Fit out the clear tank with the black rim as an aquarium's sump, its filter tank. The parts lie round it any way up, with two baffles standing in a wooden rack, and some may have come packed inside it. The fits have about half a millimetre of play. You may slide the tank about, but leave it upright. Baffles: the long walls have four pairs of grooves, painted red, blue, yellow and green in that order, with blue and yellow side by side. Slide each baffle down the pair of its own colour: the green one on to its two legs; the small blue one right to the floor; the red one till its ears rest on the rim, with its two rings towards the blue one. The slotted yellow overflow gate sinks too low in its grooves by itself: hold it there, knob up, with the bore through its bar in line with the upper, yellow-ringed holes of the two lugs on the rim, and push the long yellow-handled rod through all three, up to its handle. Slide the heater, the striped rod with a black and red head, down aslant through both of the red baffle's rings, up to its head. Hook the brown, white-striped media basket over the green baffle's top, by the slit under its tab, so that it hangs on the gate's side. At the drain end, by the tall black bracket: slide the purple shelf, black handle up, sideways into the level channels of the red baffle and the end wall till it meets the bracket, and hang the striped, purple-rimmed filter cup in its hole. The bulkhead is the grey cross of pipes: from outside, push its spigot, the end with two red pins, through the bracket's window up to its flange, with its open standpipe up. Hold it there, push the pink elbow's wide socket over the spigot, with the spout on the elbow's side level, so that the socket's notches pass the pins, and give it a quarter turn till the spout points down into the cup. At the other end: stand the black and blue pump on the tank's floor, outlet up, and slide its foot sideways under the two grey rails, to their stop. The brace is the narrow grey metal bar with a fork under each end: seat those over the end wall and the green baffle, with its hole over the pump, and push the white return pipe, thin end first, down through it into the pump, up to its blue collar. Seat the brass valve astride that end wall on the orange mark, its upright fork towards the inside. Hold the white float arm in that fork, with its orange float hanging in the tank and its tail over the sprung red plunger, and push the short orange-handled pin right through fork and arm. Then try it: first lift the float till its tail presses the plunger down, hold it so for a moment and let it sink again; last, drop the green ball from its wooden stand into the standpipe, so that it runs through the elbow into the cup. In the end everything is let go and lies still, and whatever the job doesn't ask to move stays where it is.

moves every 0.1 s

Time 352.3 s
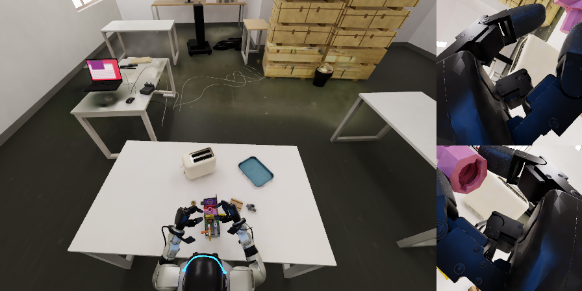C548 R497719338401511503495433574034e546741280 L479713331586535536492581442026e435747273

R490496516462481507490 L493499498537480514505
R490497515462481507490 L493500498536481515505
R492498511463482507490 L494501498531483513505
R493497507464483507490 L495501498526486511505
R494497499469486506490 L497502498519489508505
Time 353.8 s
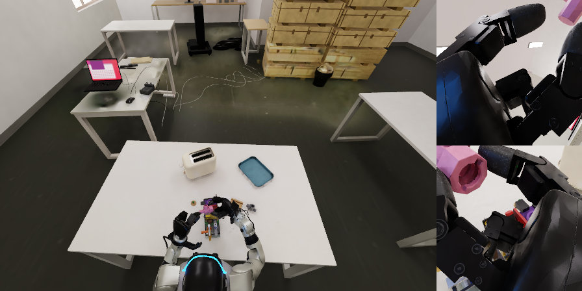C548 R491718339407480468467502594034e546736292 L476713330562517576483598492026e437748265

R500496500 L500500500500500500505
L500500500500500500505
L500500500500500500505
L500500500500500500505
L500500500500500500505
L503501503499501500505
L506501506499501501505
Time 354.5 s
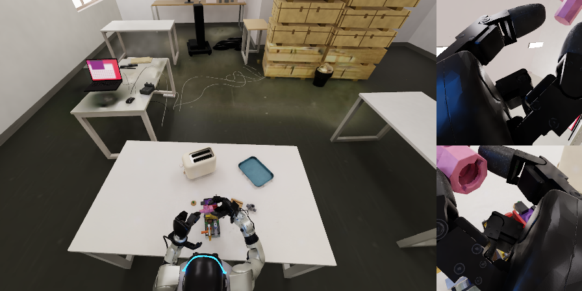C548 R491717339407481467467501594034e546735292 L477713330563517576483598492026e438748266

L507502508499501501505
L506502507499501501505
L505502507499500501505
L505502507500500501505
L506502507500500500505
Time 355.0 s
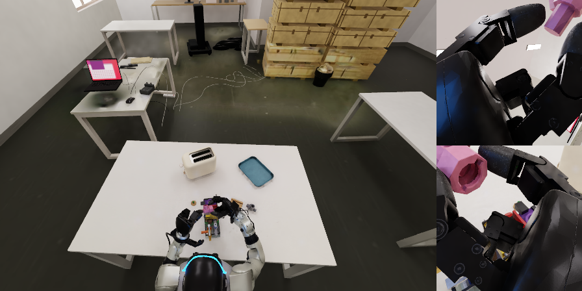C548 R491717339407481467467501594034e546735292 L479714333563519575482598491026e439749269

L505501505500500500505
L503500503500500500505
L501499501500500500505
L501499501500500500472
L500499501501500500472
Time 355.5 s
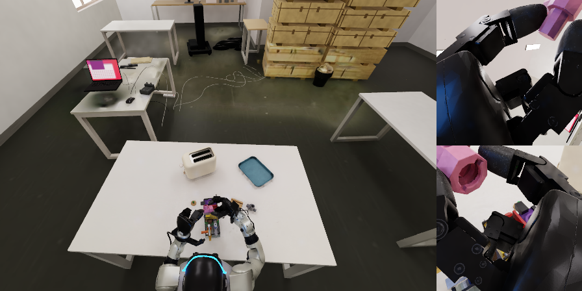C548 R491717339407481467467501594034e546735292 L480714334563519575482598490018e439749270

L501499500501500500482
L500499500501500500489
L500499500500500500489
L500500500500500500489
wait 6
R500500500500500500520
R500500500500500500520
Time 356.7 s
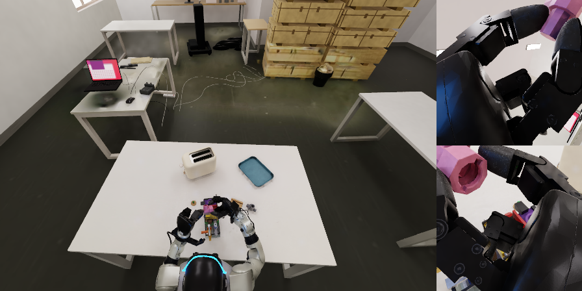C548 R491717339407481467467501594035e546735292 L480714334563519575482598491015e439749270

R500500500500500500516
R500501500500500499511
R500501500500500499508
R500501500500500499506
R500501500499500499506
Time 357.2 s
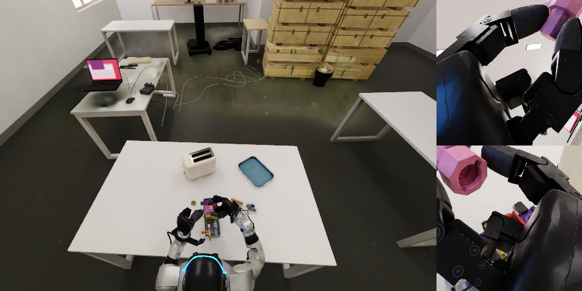C548 R491717339407481467467501594043e546735292 L480714334563519575482598491015e439749270

R500501500500500500505
R500501500500500500505
R500500500500500500505
R500501501500500500505
hold
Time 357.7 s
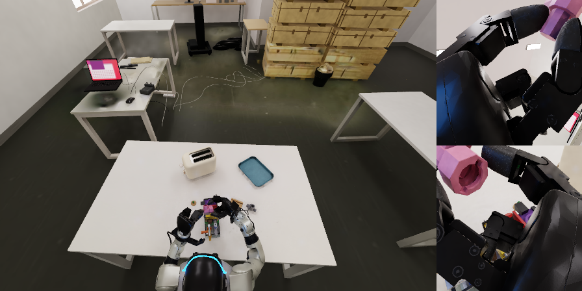C548 R491717339407481467466501594043e546735292 L480714334563519575482598491015e439749270

hold
hold
hold
hold
R506490502
R511481504
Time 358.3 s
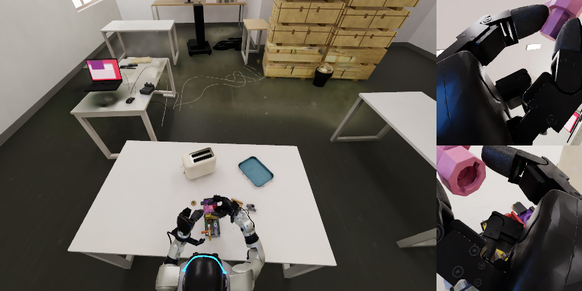C548 R492715340407482467466500594044e547734292 L480714334563519575482598491015e439749270

R529495510499508492500
R544514515498516484500
R556531519497522477500
R558537520498524475500
R560540521499526473500
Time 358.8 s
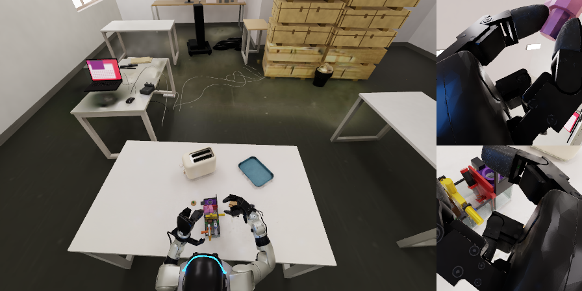C548 R510723345401504488488509599044e555730288 L480714334563519575482598491015e439749270

R560542522499526473500
R562540523499526473500
R562542522499527473500
R562543521498526472496
R562543520498526472500
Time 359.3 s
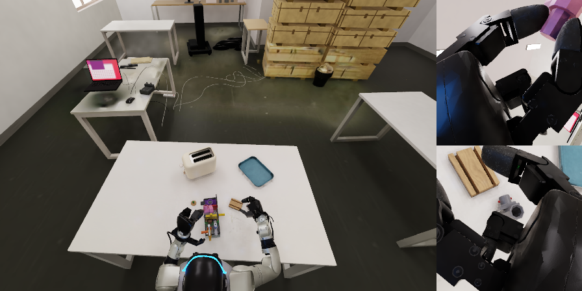C548 R537743354415546525533509594044e559728283 L480714334563519575482598491015e439749270

R554536517498522476500
R546530514499519480500
R533520510500513485500
R526515507500510488500
R519509505500507491500
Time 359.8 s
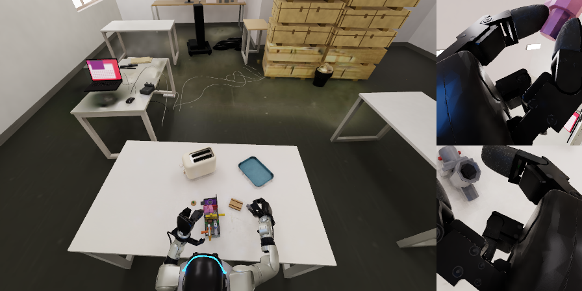C548 R552754359435565541553500585044e558729284 L480714334563519575482598491015e439749270

R515507504500506493500
R511504502500504495500
R507502501500502497500
R505499501
R505498501
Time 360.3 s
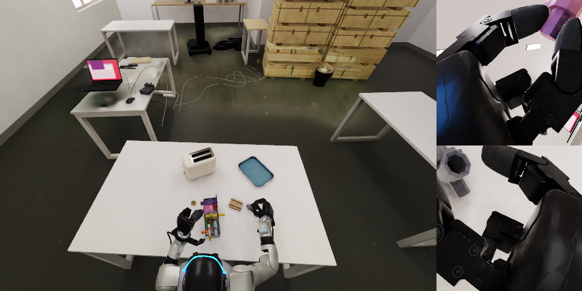C548 R554756360439567542556498583044e557729285 L480714334563519575482598491015e439749270

R504499500
R504499500
R504499500
R503499500
R503499500
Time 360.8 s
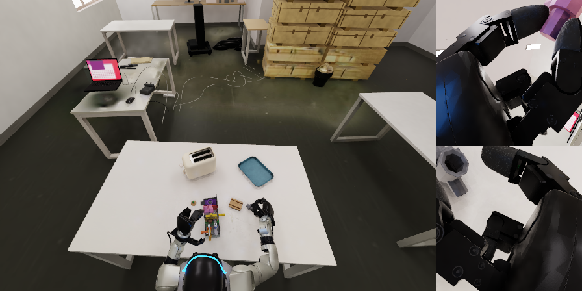C548 R555755360440568543556498583044e557729285 L480714334563519575482598491015e439749270

R502499500
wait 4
R498505501
R497509502
R496511503
R493510503
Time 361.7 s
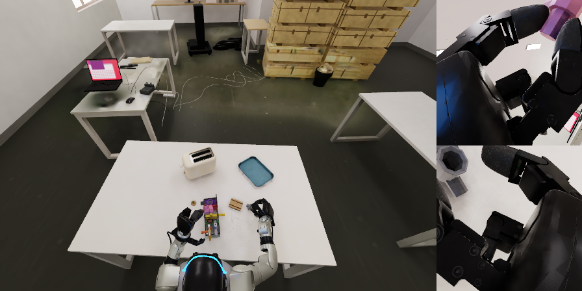C548 R555758360441568543557497582044e556729286 L480714334563519575482598491015e439749270

R494509503
R494509503
R494509503
R494508502
R494505502
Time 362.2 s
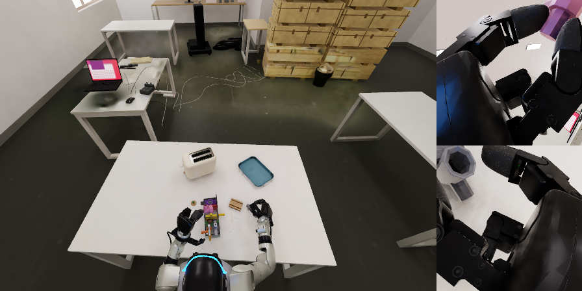C548 R554761361441568544557497582044e555731287 L480714334563519575482598491015e439749270

R495503501
R496501501500500501460
R496501501500499501460
R495501500499499501469
R495501500499499501481
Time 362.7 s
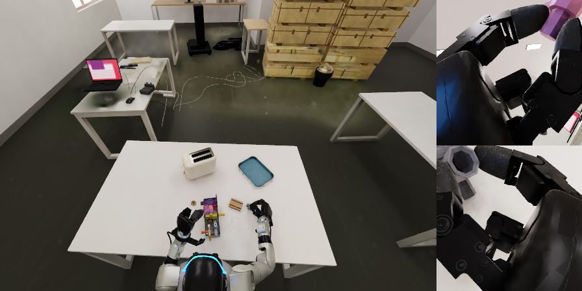C548 R554761361441568544558497582023e555731287 L480714334563519575482598491015e439749270

R496501500500499501481
R497501500500499501481
R497501500
hold
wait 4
R500496500 L500504504497501498490
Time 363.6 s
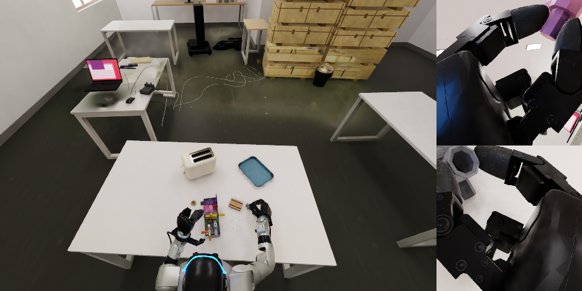C548 R553761361440568543557498582023e554731287 L480715334563519575482598491015e439749270

R500491500 L499508509494502497490
R495484500500498499490 L499514515490503495490
R492477501501496498490 L498517518487503493490
R479467503502491498490 L497522522484504491490
R467461505502488498490 L497524524482504490490
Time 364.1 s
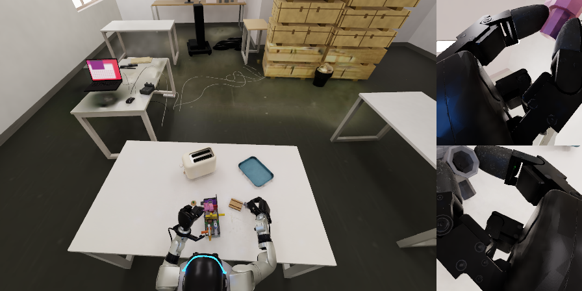C548 R547754362437568538551498586023e556728288 L479722341568526569489596474015e440749273

R458457505502484498490 L496526526481504490490
R455456504501483498490 L496525526481504490490
R456456503501483497490 L496523524483504491490
R455458502500483497490 L497522523484504491490
R460462502500485497490 L497520521485504492490
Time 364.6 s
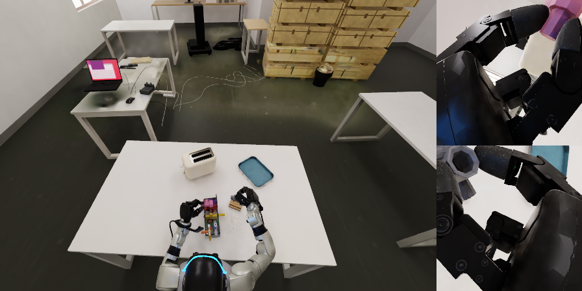C548 R527734365431569521526496597023e554721297 L478733352575534556498586450015e441748279

R463466502499486497490 L497519520486503492490
R466470502499487498490 L497515518488503493490
R469471503500488498490 L497513516489503493490
R473474504500490499490 L497510513491502494490
R474473504501491498490 L497508512493502495490
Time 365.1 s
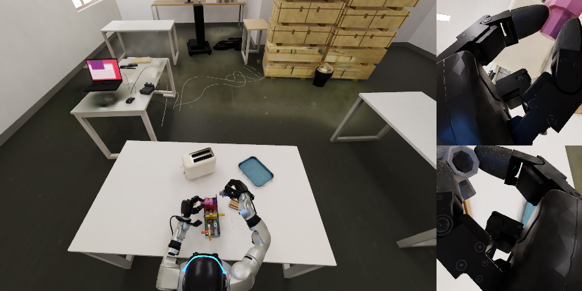C548 R512721366429570507506496600023e549712306 L478740358580537547503576435015e441747284

R477476504501492498490 L499503509496501496490
R480478504501493498490 L499501507497501497490
R485481505501494499490 L499499506498501498490
R487482505501495500490 L499498506498501498490
R491487504501497500490 L499498506498501498490
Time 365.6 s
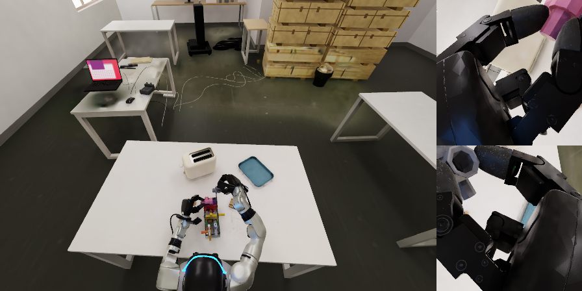C548 R502713367430571497493497600023e543705311 L477743360582538543504571430015e442746287

R493489503502498500490 L499499506498501497490
R495490503502499499490 L499497505
R495489503502498499490 L500495504
R498491503 L500493503
R500493503 L500493503
